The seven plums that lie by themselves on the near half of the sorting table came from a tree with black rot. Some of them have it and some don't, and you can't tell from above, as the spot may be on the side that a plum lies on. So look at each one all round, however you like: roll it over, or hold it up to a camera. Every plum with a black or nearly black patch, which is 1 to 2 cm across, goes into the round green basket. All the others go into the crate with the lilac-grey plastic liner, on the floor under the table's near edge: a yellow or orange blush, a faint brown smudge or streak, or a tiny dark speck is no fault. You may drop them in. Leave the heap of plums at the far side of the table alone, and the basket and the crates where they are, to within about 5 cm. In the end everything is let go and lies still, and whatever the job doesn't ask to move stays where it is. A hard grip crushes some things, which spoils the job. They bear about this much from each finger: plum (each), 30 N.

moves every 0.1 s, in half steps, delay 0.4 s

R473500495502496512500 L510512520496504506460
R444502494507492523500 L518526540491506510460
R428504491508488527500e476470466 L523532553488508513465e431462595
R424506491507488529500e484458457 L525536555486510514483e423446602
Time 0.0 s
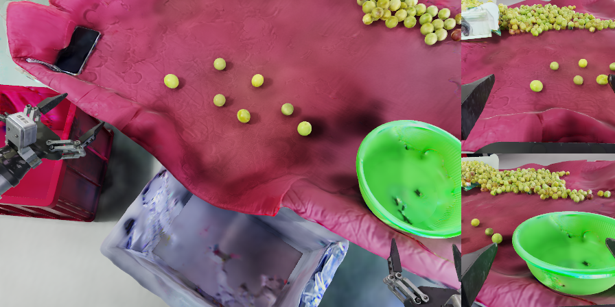C570 R580656268510526596599502490102e532665119 L428653332559524577579500439101e362669194

R443512490502492521500 L518532542490508512494
R443510490504492522500 L516534543489506511500
R432510490508488527500e481468473 L523538549488508513500e453440597
R443512492507490523500e496464472 L519530544490508512500e451428585
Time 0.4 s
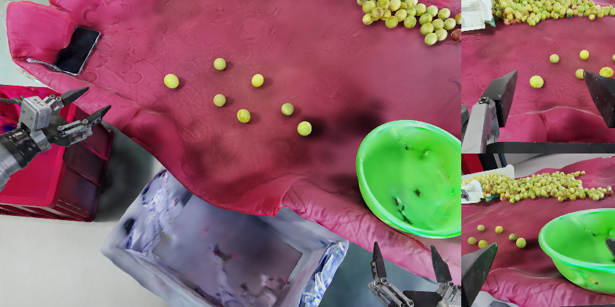C570 R570655267500521598598518496102e528663116 L432658340561533572576502435061e354665206

R443520492504490522500 L518536542490508512500
R434520491506490528500 L523542549488508513500
R445518491505492524500 L516534543489506511500e476424584
R447522490505492524500e489482487 L516532543489506511500e480410587
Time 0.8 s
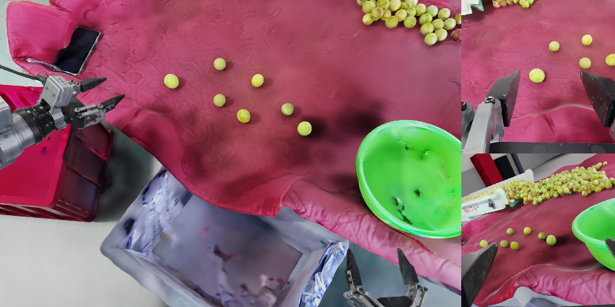C570 R558657265490516598594534504102e524658111 L436664349561544566572503431058e345656224

R439524491506490528500e487484488 L520544548487508516500
R447528490503490525500 L516536541490506512500
R450528491505492524500 L519534540490506512500e526490567
R441532492508490527500 L527540543488508513500e532482580
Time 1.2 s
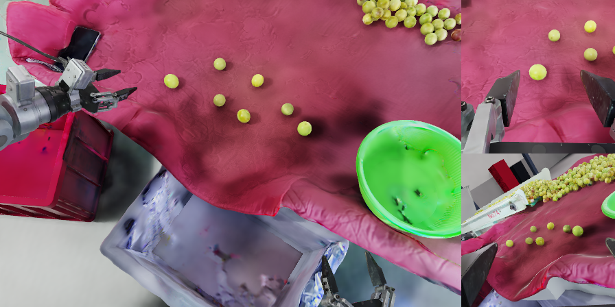C570 R546660264482509598587548512102e520655108 L441671357561553558568503426058e340643241

R450530493505492524500 L519532540492508512500
R455534494505492524500 L519534538492506512500
R452532493507492525500 L522540536490506512500
R457536493504492522500e508504503 L521538533490508512500
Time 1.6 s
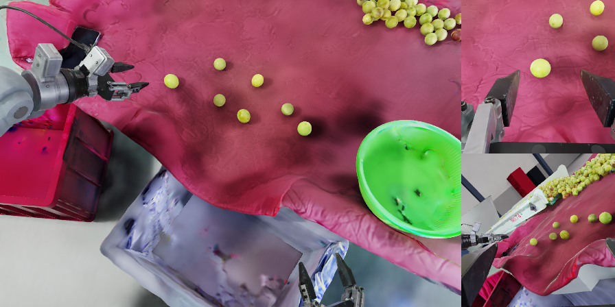C570 R535664262474501596576562520102e517653107 L446679365559564550563502423058e343637257

R477520496502496512500e517498500 L509520522494504507500
R480518497502496510500 L506518517496502506500
R478518498502494512500 L509522512494502507500e517480528
R480520499502496512500 L512520510494504507500
